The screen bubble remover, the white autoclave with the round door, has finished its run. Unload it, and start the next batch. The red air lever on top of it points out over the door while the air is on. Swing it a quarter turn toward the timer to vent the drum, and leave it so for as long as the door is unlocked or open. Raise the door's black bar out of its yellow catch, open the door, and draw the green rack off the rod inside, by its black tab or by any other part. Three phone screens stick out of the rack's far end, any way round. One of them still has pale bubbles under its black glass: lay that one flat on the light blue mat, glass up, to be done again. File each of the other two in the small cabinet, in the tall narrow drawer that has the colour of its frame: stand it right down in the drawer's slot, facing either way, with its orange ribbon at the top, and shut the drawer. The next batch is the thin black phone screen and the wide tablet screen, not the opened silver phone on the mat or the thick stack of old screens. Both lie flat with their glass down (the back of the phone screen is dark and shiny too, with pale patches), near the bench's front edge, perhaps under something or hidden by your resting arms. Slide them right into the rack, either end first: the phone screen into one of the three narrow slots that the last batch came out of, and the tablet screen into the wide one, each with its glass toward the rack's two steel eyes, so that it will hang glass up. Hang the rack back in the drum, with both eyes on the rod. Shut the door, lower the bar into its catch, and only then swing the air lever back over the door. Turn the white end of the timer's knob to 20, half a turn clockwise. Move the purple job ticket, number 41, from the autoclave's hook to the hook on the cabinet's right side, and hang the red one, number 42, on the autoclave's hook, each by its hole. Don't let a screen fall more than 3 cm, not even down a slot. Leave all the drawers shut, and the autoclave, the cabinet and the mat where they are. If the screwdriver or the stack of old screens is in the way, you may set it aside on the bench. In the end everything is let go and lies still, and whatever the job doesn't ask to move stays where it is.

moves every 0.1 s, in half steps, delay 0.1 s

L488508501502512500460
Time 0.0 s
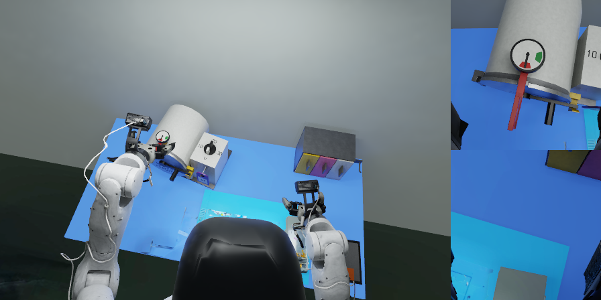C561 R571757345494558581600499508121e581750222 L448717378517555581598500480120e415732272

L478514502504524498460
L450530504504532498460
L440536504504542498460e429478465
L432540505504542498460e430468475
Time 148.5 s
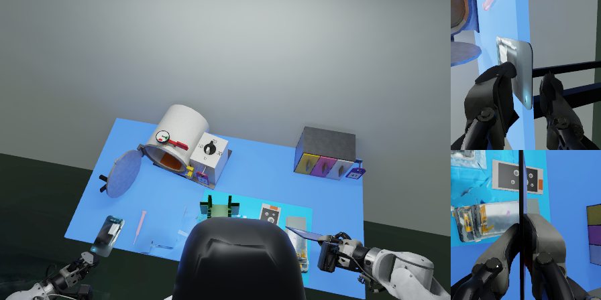C561 R568729304438564545525462589003e628669203 L390789300565538565487591460020e375697223

R389458572486490503498
R387460572488490501498
R381462571488490501498
R377464571488490499498
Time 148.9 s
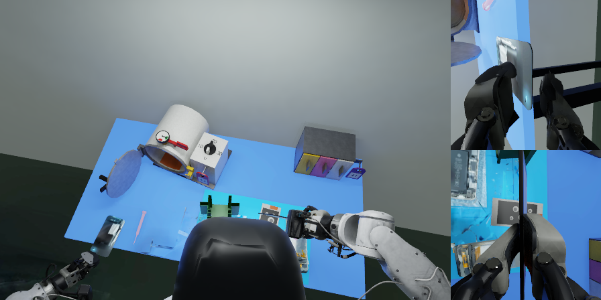C561 R549723316437569535520472594003e634682231 L390789300565538565487591460020e375697223

R375468567488488497498
R370472566486488495498
R370480560481488487498e382514673
R370484554477486484498e367482656
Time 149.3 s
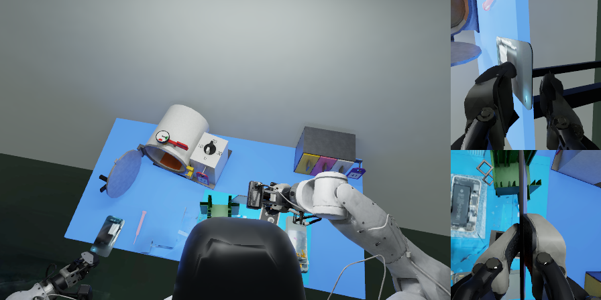C561 R524719329438576522513482598003e620696269 L390789300565538565487591460020e375697223

R377492545477488482498
R391502542476490480498
R430520527483494487498
R467536516493498492498e469470520
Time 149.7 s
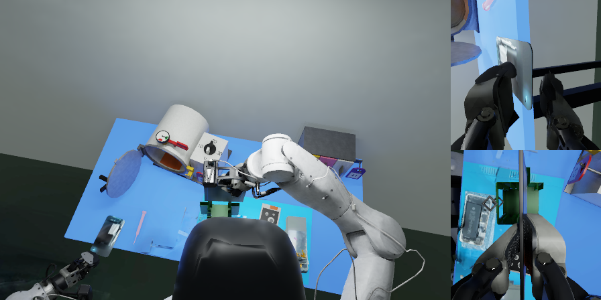C561 R502718337447585503503498600003e596692293 L390789300565538565487591460020e375697223

R493530509e500476504
R502510506
R502498506
hold
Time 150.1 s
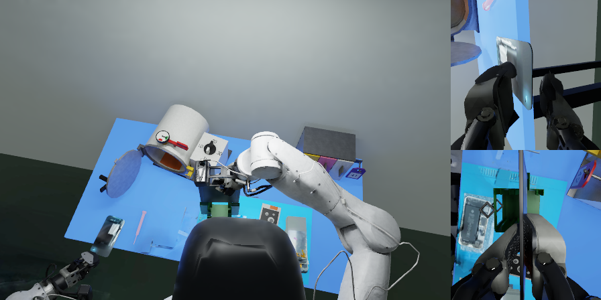C561 R499723338449586501502499600003e592689295 L390789300565538565487591460020e375697223

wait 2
R500510500
R498518496500502500498
R500524496
R500524496e512474497
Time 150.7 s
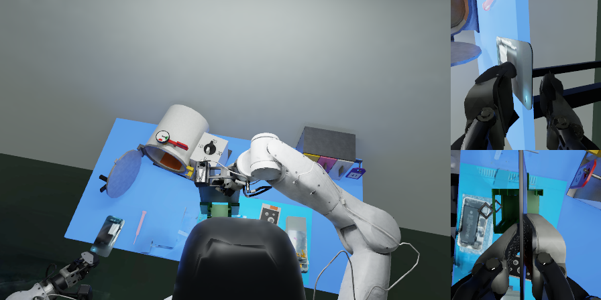C561 R499725338449586502503499600003e593688294 L390789300565538565487591460020e375697223

R500528498e512470497
R506530502
R506548502
R508568501
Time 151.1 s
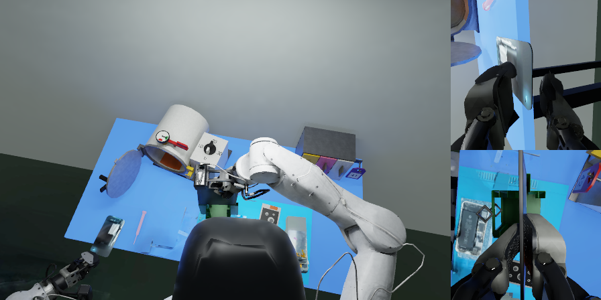C561 R498729338448585502503499600003e594686294 L390789300565538565487591460020e375697223

R504574498e504520496
R500568496e502520496
R504566498
R502560498
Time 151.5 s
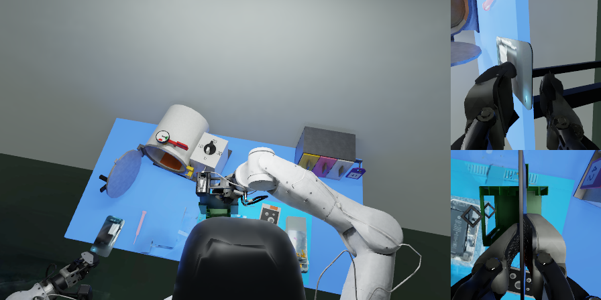C561 R499742338449586502503499600003e595691293 L390789300565538565487591460020e375697223

R502542498
R502530498
R500516500
R500508500
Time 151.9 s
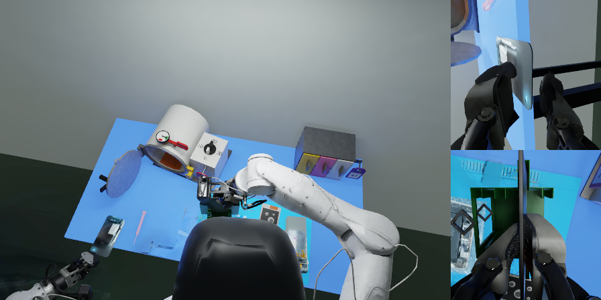C561 R499750338449586502503499600003e595694293 L390789300565538565487591460020e375697223

hold
hold
R500502500500502500514
R500500500500502500514
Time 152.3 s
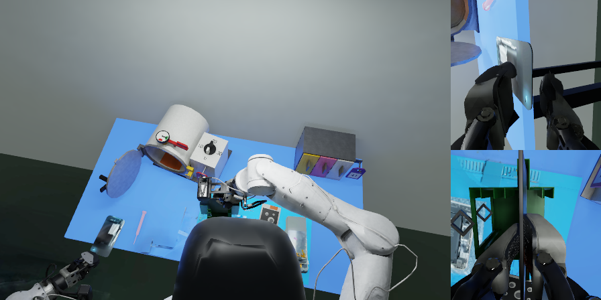C561 R499750338449586502503499600004e595694293 L390789300565538565487591460020e375697223

R500500498500500500511
hold
hold
hold
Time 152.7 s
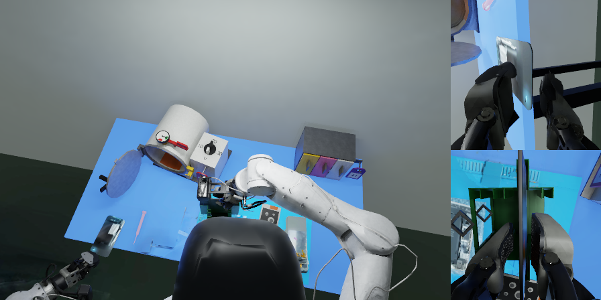C561 R499751338449586502504499600016e595694293 L390789300565538565487591460020e375698223

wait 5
R500478500500500498515 L505508516500500500514
R500454500500500498515 L510516531500500500514
R516432503504506504509 L513518541502500500509
R534426503507514508500 L513516543
